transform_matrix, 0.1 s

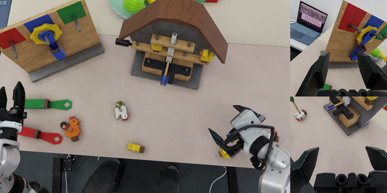R 262 -237 142, 59 54 -60, 72 -69 8, 82. L 292 282 186, 97 17 -17, 22 -90 38, 47. Camera 141 -49 820, 24 2 -97, 7 -100 0
right matrix: 0.371 0.715 0.592 0.262 0.477 -0.694 0.539 -0.237 0.797 0.082 -0.599 0.142; gripper: 0.082
left matrix: 0.093 0.221 0.971 0.292 0.409 -0.897 0.165 0.282 0.908 0.382 -0.174 0.186; gripper: 0.047

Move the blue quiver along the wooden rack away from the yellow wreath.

left matrix: 0.141 0.344 0.928 0.320 0.327 -0.901 0.285 0.256 0.934 0.264 -0.240 0.173
